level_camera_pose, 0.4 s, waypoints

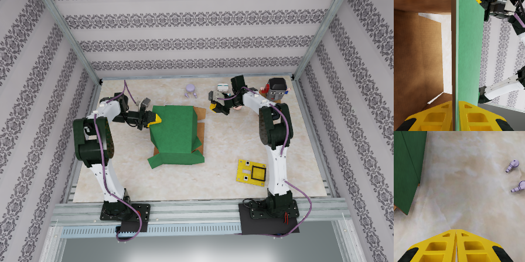R 64 892 639, -78 61 14, 6 -15 99, 0. L -182 807 508, 94 34 6, 34 -94 -2, 2. Camera 956, -1 87 49, 100 1 0
R516723410422561514506485599000 L455702377594534506534406498002

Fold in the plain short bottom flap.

R504723411414551511495472596000 L455702377594534506534406498000
